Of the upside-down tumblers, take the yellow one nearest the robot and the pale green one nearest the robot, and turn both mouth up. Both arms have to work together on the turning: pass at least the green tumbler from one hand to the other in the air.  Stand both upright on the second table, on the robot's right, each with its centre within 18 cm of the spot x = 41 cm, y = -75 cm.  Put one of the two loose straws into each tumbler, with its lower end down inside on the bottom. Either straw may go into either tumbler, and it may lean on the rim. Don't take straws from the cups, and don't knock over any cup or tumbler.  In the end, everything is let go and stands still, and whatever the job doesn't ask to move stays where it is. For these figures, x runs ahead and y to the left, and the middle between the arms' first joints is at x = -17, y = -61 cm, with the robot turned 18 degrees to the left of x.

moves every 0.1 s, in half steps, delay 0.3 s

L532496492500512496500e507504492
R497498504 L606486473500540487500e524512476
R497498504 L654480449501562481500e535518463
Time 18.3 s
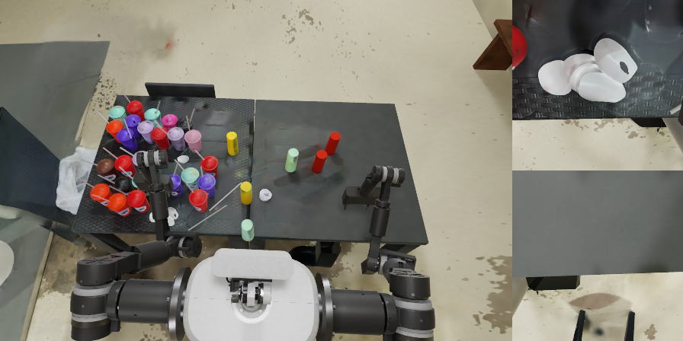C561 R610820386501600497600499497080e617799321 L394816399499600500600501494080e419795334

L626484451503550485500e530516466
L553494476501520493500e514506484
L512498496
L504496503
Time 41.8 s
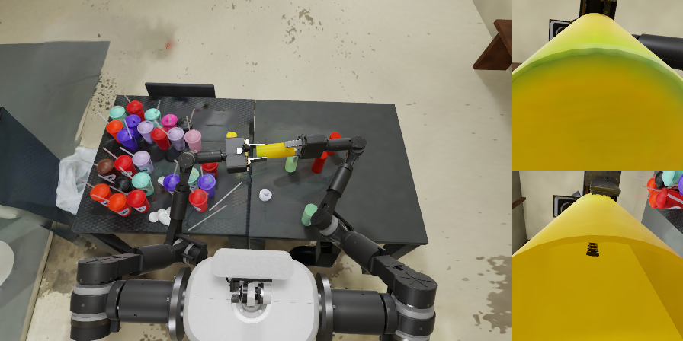C561 R527753418400502490501599515080e563768350 L509753415600499509509500400052e426794333

R500500500500500500460e511508499
R500500500500500500460e511508499
R502502499500500500460
hold
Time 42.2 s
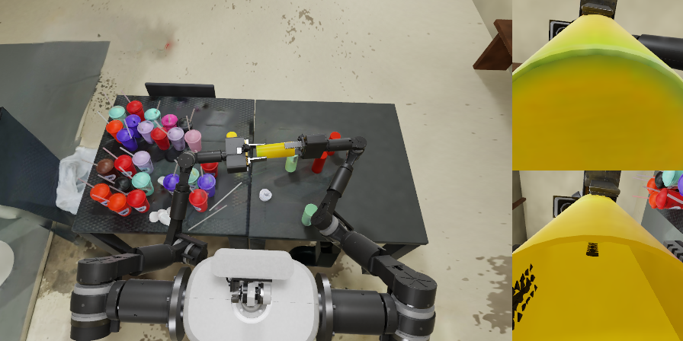C561 R528752418400502491500599514055e563768349 L509753415600499510510500400052e426794333

hold
hold
L500500500500502500528
L500500500500500500528
L500500500500500500521e472506506
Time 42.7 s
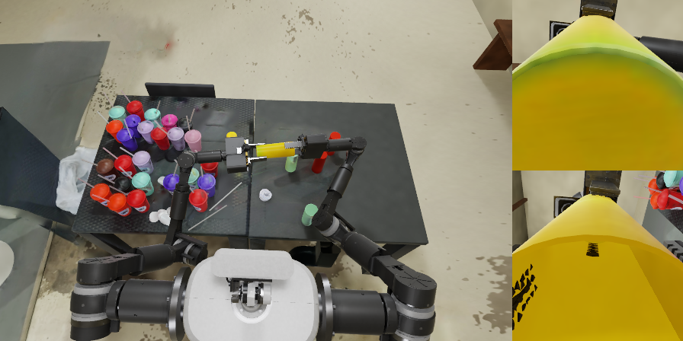C561 R528752418400501491500599514055e564769349 L509753415600499510510500400052e425794333

Le470506507
L498506501
hold
hold
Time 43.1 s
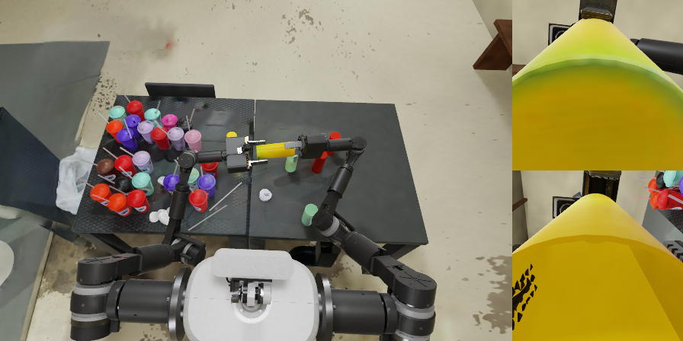C561 R528752418400501491500599514055e564769349 L510753415600498509509500400079e423794334

hold
R496508500500498496490e503500501
R486532499500496482490e506504499
R478562493499496464490e512512496
R476590488499496451490e516518492
R481616485499494439490e521524489
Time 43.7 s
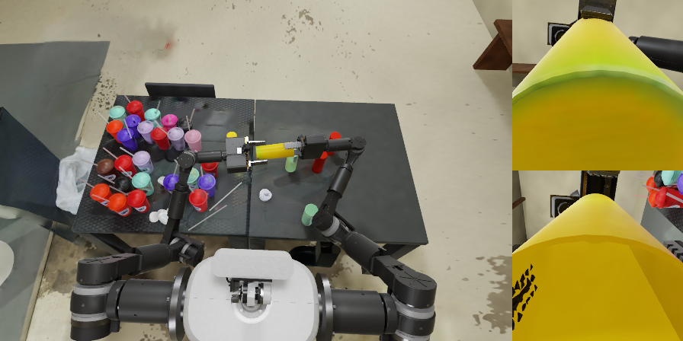C561 R527755418401505490503599514055e565770349 L510753415600499509509500400079e422795334

R496634484501494429490e527526488
R516646483504494423490e531528486
R538648482510492420490e534530484
R557640483512492421490e536530483
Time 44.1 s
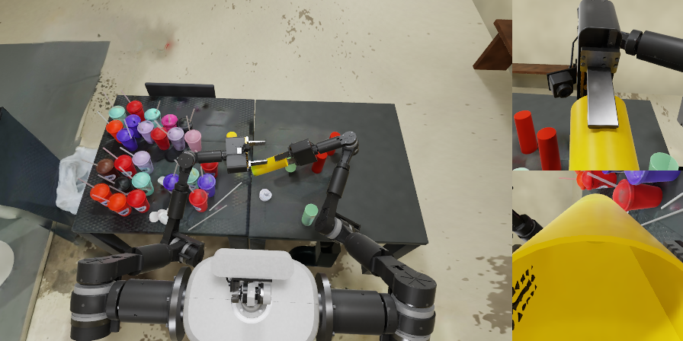C561 R522776416411543486542590514055e568773347 L510753415600499509509500400079e422795334

R570624487514492424490e535528481
R579604492516492428490e534526482
R577578495517492439490e532524483
R564556497515492451490e529520487
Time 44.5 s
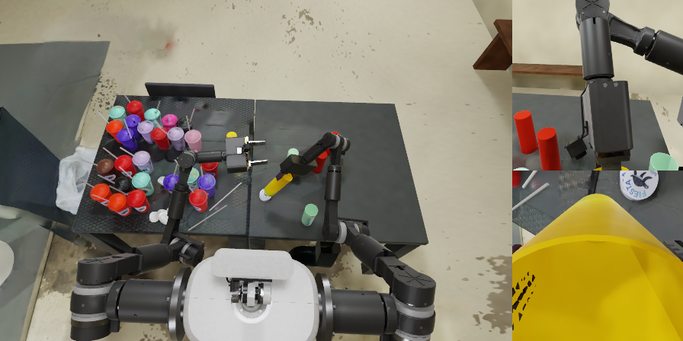C561 R532807413452587487584549522055e575779344 L510753415600499509509500400079e422795334

R550538500512494462490e522514490
R530520500507496478490e512508493
R511506499503498494490e505504497
hold
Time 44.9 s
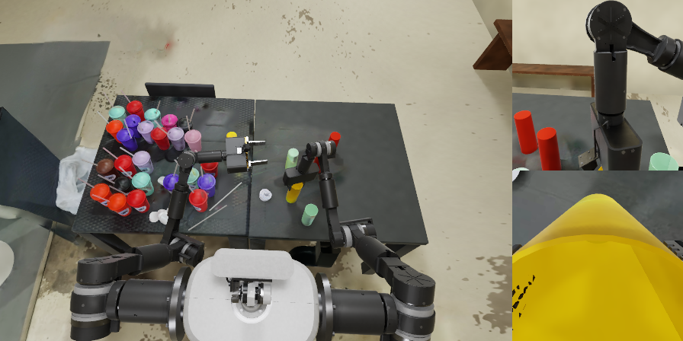C561 R547822412494600497595507530055e581783341 L510753415600499509509500400079e422795334

hold
hold
hold
R500510500e499502498
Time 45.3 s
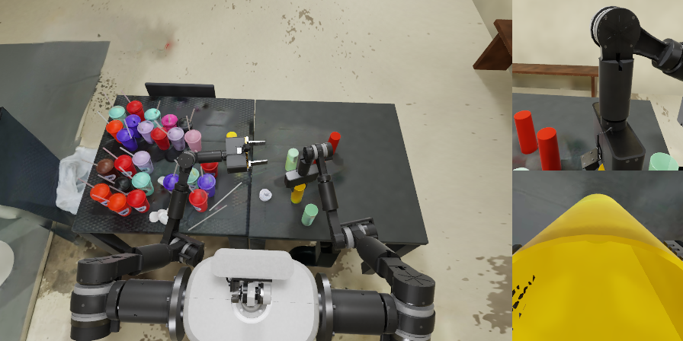C561 R550824412500600499595500531055e583784340 L510753415600499509509500400079e422795334

R500524500e502506495
R500526500e501506493
R501514497e501502497
hold
hold
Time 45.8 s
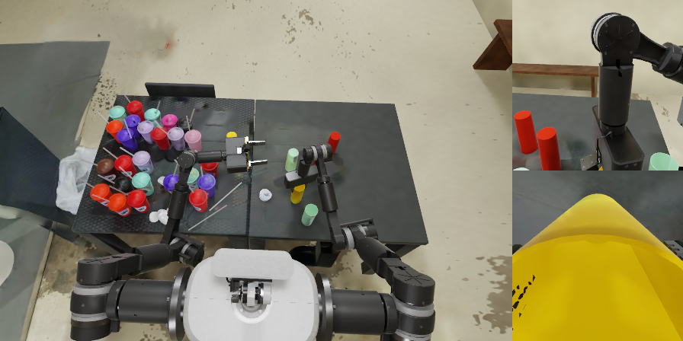C561 R550827412500600500595500531055e583785339 L510753415600499509509500400079e422795334

hold
hold
R500500500500500500526
R500500500500500500526
R500500500500500500519
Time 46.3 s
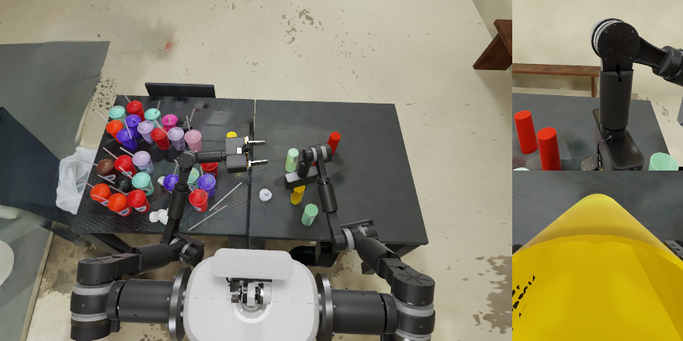C561 R550828412500600500595500531055e583786339 L510753415600499509509500400079e422795334

hold
hold
hold
hold
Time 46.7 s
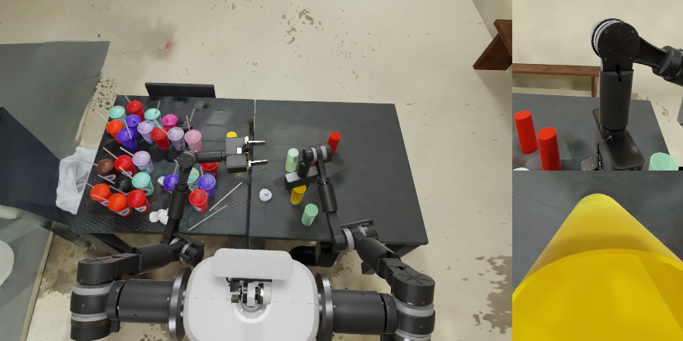C561 R550828412500600500595500531080e584784341 L510753415600499509509500400079e422795334

R506464503492514511500e506482520
R516390509478542535500e518452551
R520370516477544537500e518444556
R514430518492518518500e509470529
R505482509
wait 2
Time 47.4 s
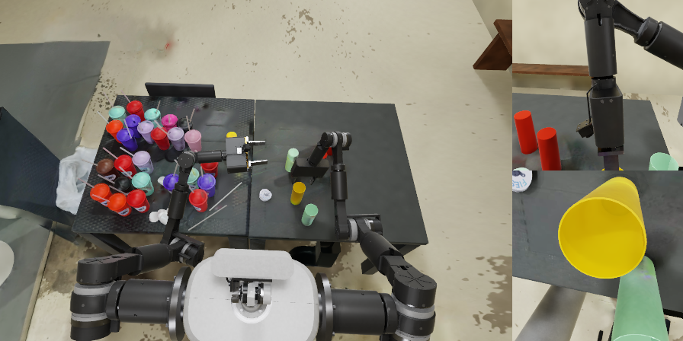C561 R552809413478597489597523507080e586778347 L510753415600499509509500400079e422795334

hold
R530478514498510501500e519486515
R606414545493534508500e568448547
R685330571490556519500e621398574
R726268570492564527500e648364577
R640352541500538516500e591412542
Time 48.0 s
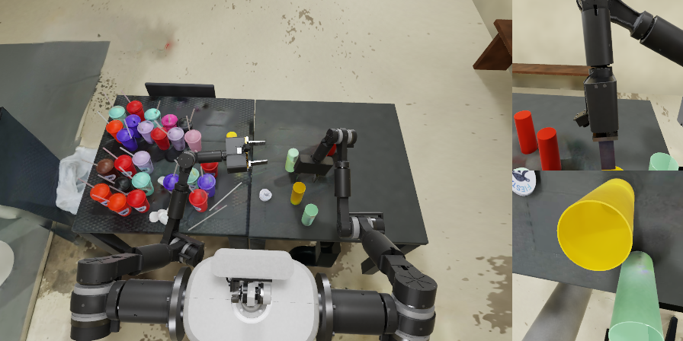C561 R561802416474596488597526496080e593772351 L510753415600499509509500400079e422795334

R612366519502528517500e576422523
R598370505500526521500e568426518
R560426506505514509500e539458509
R513486502
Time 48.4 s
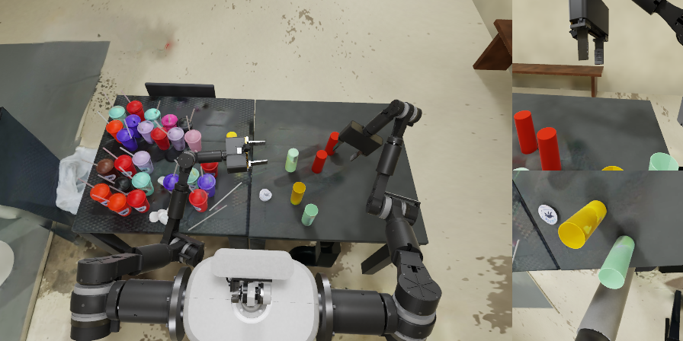C561 R594766425455589494584540463080e613754361 L510753415600499509509500400079e422795334

hold
hold
hold
L503510501497500504500e500500500
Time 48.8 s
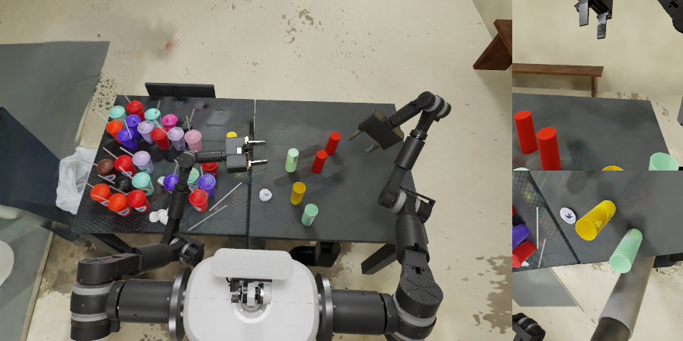C561 R602756426452588500580544458080e619747363 L510753415600499509509500400079e422795334

L516538500490502515500e499496507
L530576500481504528500e498490517
L533608503474506541500e498482526
L527634504469502553500e496476534
L511652508465496562500e495474537
L485662510467490570500e497468540
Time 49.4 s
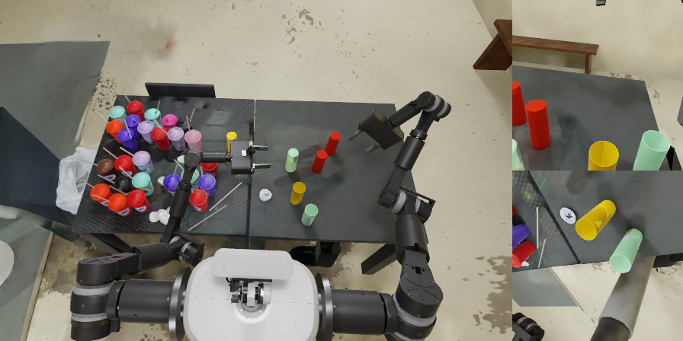C561 R602756426452588500580544458080e619747363 L514766415599515506508490401079e422793337

L458658518472484574500e497466540
L430646526474476575500e497464540
L407622534483470575500e496464539
L394594539492468570500e496466536
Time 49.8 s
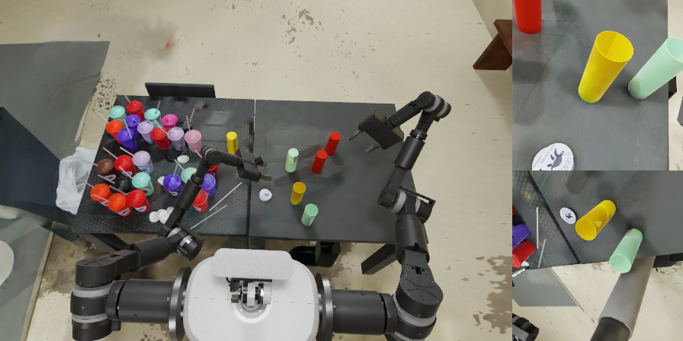C561 R602756426452588500580544458080e619747363 L513800417579561501524471407079e421787344

L395568540496468561500e496468531
L404544537501472549500e498472526
L426522531504478537500e498480517
L455510517502488521500e498488510
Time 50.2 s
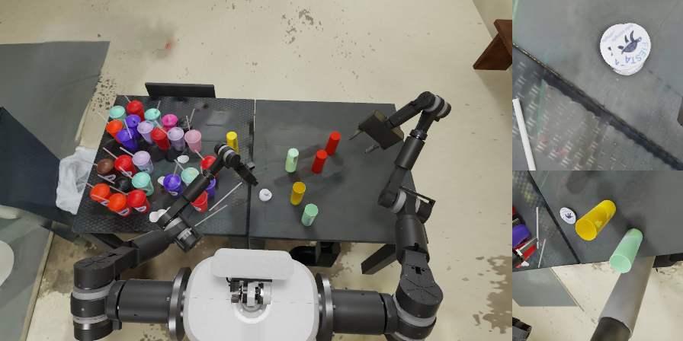C561 R602756426452588500580544458080e619747363 L492825424535594505559482421079e420780352

L483502507502496508500e499496503
hold
hold
hold
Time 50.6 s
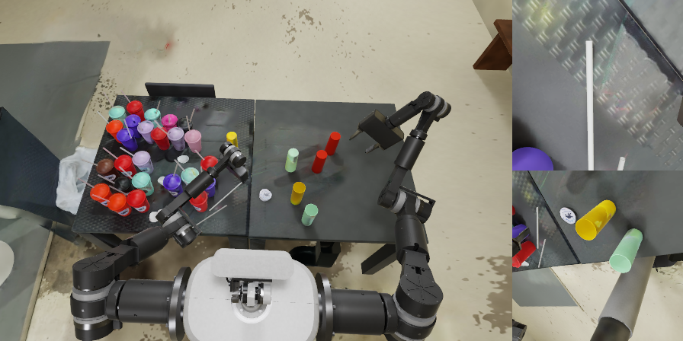C561 R602756426452588500580544458080e619747363 L479830429511599510571499430079e420776355

hold
L501528506e508504494
L503590514e521516480
L502638504e531522470
L501618488e526520472
L502554487e513510486
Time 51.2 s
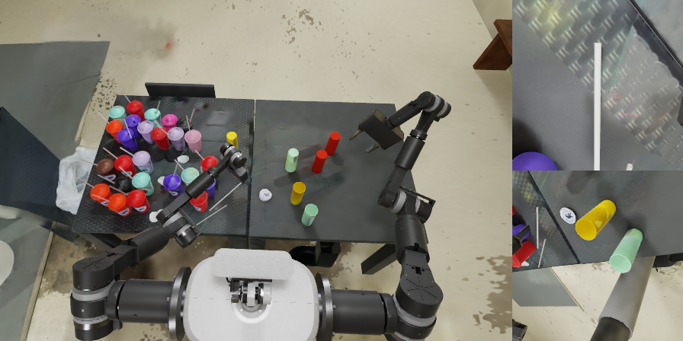C561 R602756426452588500580544458080e619747363 L478835432510599511572500430079e421777355

L502510495
hold
hold
hold
